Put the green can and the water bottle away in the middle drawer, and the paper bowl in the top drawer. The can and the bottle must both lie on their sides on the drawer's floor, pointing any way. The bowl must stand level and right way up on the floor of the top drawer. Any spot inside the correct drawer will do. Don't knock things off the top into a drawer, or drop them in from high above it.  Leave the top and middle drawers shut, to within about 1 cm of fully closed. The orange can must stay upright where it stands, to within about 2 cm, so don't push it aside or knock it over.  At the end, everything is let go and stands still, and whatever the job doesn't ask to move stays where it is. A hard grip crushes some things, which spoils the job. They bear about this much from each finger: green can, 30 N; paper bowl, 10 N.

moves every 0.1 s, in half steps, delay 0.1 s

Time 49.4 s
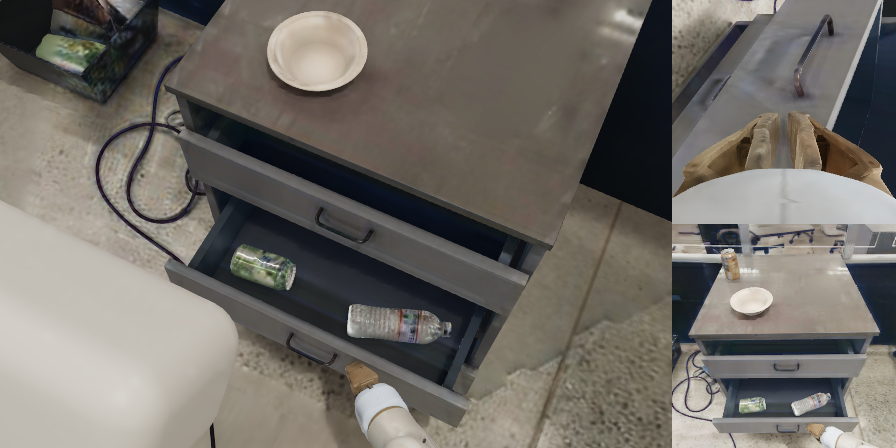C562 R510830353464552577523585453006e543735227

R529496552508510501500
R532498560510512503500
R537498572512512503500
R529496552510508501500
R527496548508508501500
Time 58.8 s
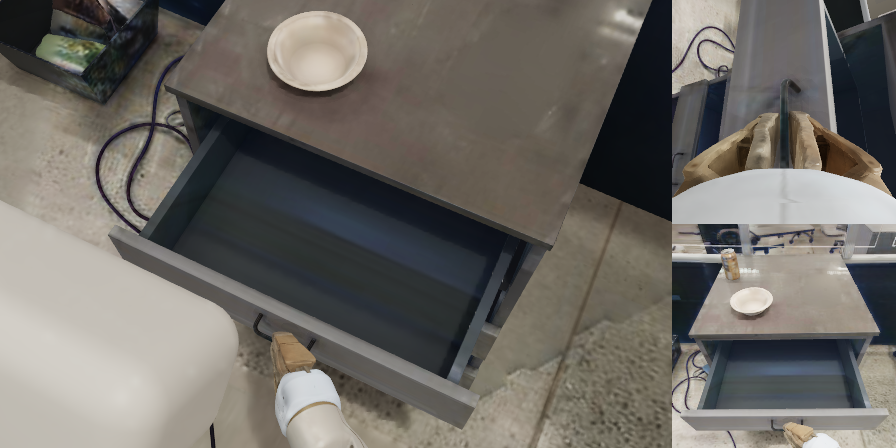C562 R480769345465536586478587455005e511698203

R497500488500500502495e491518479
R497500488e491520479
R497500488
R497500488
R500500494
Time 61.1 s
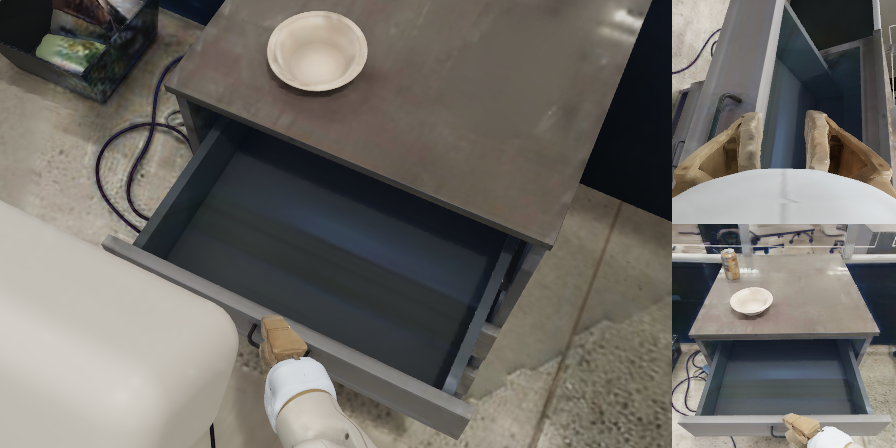C562 R479742340464547581488584447034e488685196

R512418587487492483500
R516426595487492483500
R514430599487490483500
R510428602489490483500
R508440590491492487500
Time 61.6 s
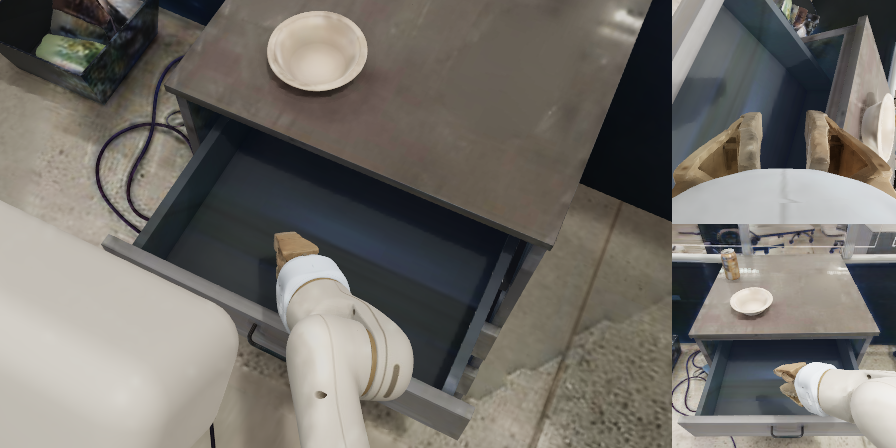C562 R485723362468561573501577436035e491666219

R503454576493492488500
R506464568493492490500
R501474548496494494500
R503478552496494494500
R514480559493496490500
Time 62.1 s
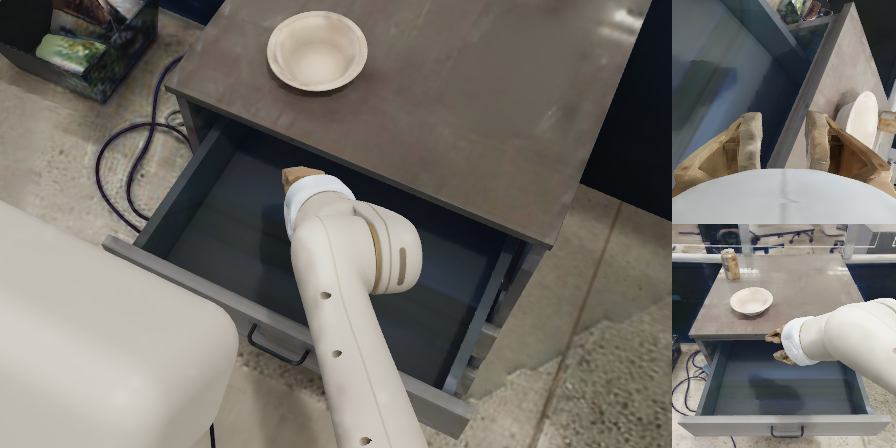C562 R489714378471568567511572432035e501661238

R513476571494494492500
R503482552496494494500
R508490556496494496500
R518494563494496494500
R519494573494494492500
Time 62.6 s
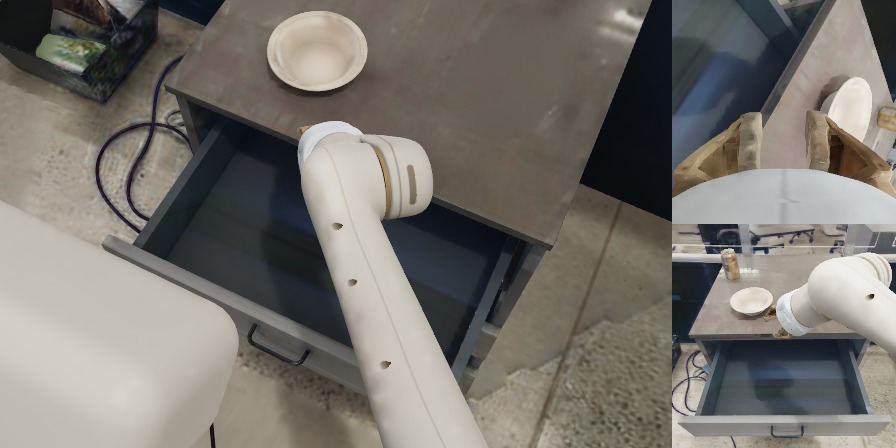C562 R495710391475574562518567428035e509662254

R507496554496494494500
R507498554496496496500
R518500557494496494500
R514500559494496496500
R509502550496496496500
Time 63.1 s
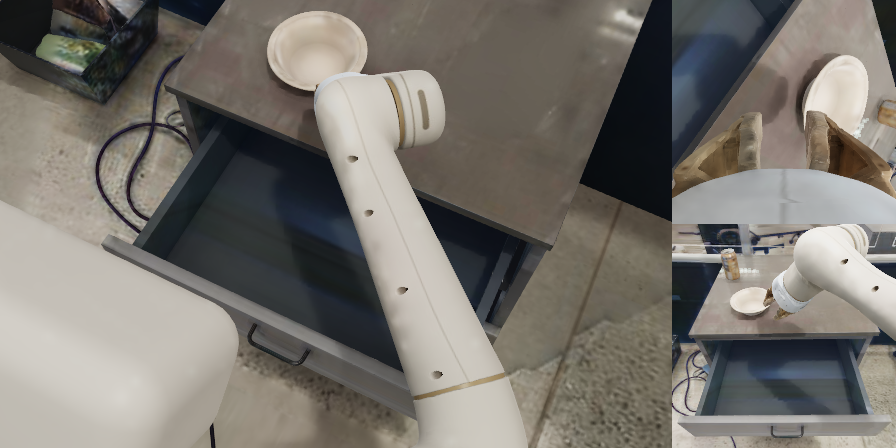C562 R500709405478579558524562425035e516665271

R504502534
R504502526498498498500
R508502524
R506502524498498498500
R503502520
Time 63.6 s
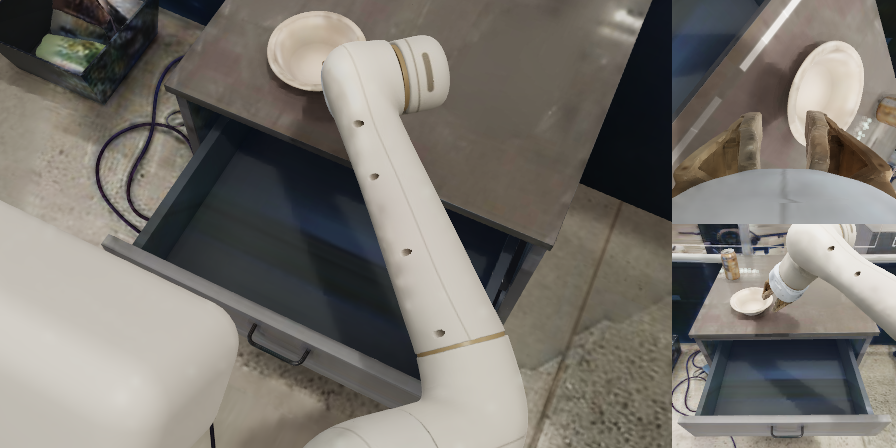C562 R503708412479580556526559424035e518668281

R501502518
R503502514498498498500
R505504514
R503502516
R503502512
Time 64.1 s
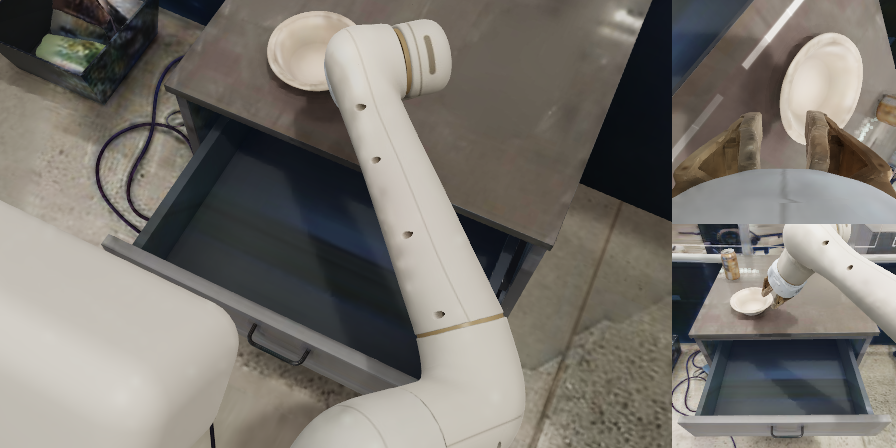C562 R504708416480581555528558424035e518669285

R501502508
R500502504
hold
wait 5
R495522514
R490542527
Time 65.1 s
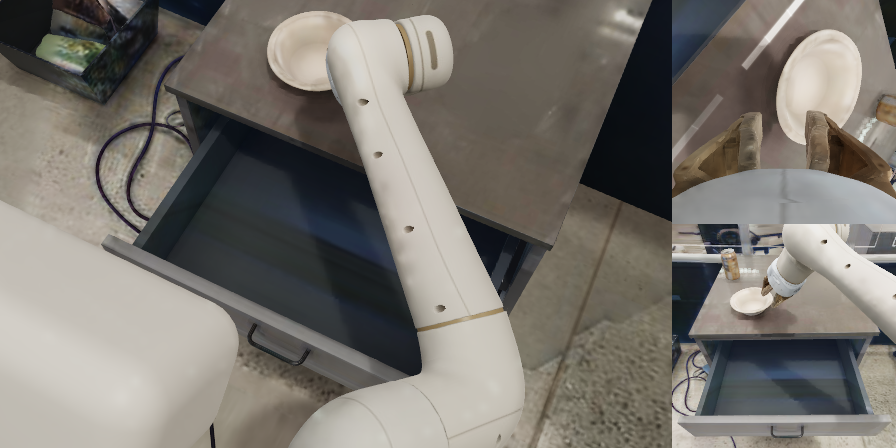C562 R504709418480581555528558424035e519670288

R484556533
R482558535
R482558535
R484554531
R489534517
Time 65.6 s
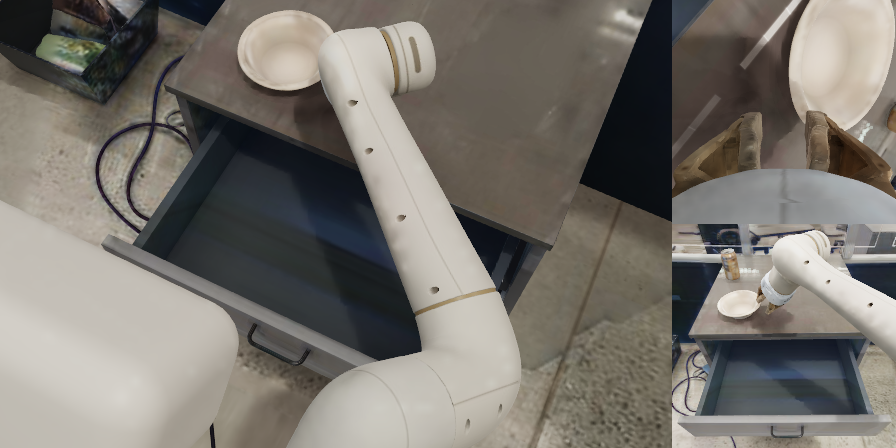C562 R502721426480581555528558424035e521673294

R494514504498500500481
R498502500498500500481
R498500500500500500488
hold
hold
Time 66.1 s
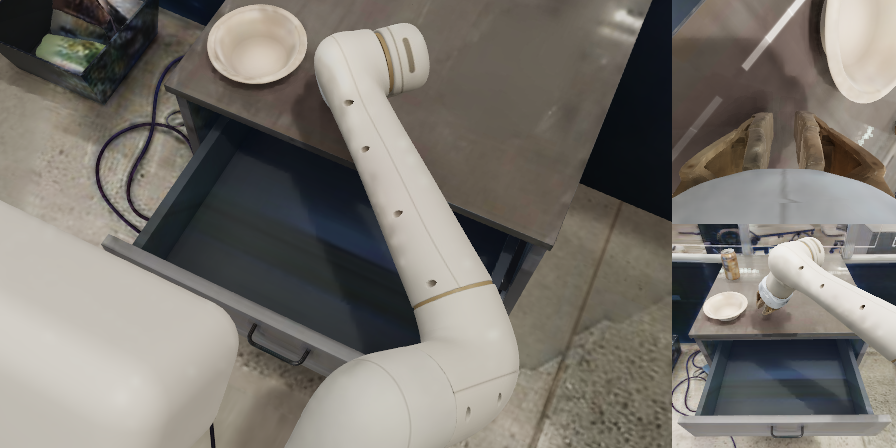C562 R500724427480582554528558423016e521675296

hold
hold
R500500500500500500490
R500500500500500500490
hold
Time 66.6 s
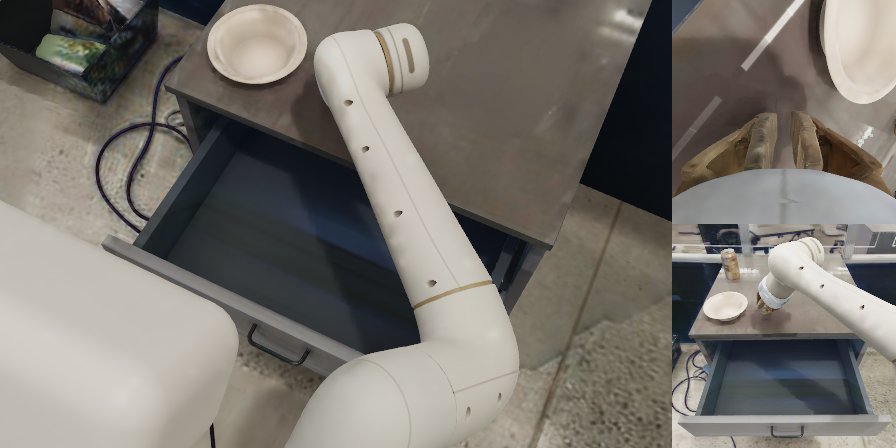C562 R500724428480582554528558423007e521675296

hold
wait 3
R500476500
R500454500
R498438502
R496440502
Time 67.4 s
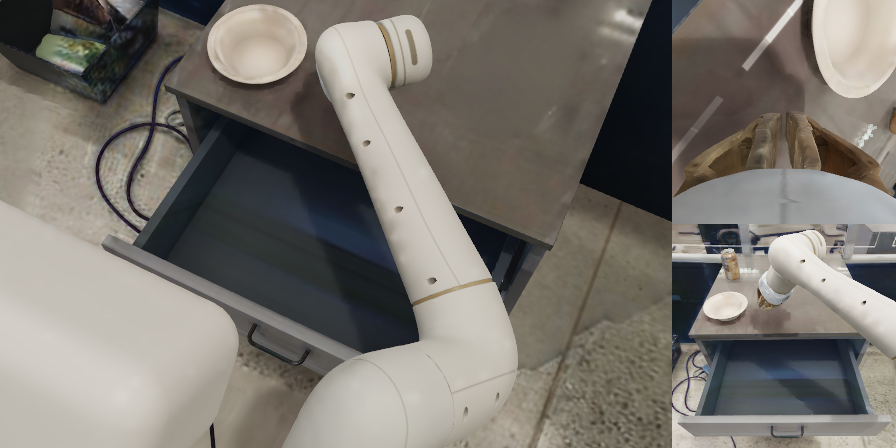C562 R501719427480582554528557423002e520674297

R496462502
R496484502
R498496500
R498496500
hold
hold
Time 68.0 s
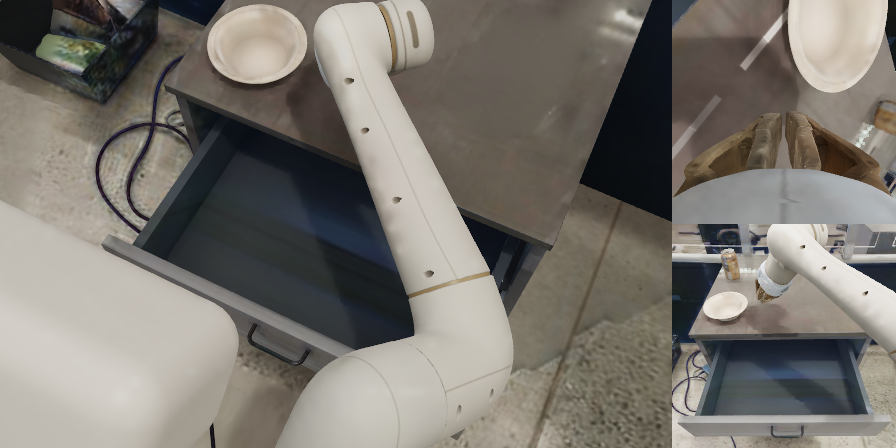C562 R501713427480582554528558423002e519672297

hold
hold
R478496495500492500533
R455492489500484500533
R437490484500480500521
R431494482498478498505
